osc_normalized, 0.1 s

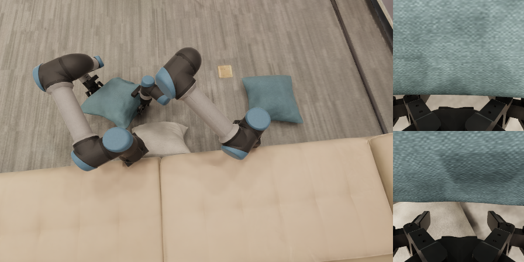R 327 282 215, -16 32 -93, 78 -54 -32, 85. L 513 606 132, -55 -36 -75, -78 54 32, 85. Camera -294 10 1534, 30 -5 -95, -15 -99 0

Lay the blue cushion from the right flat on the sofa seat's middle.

[-0.011, -0.028, 0.019, -0.001, 0.003, -0.004, -1.00, -0.006, -0.035, 0.012, -0.001, 0.005, -0.005, -1.00]
